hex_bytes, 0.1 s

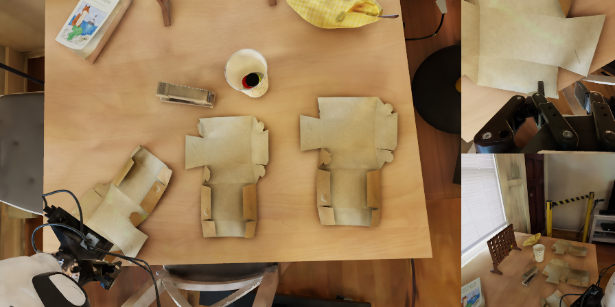R -489 814 -135, 0 100 0, 87 0 -49, 46. Camera 848, -24 96 12, 97 24 0

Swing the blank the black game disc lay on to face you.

80080080080080080079C
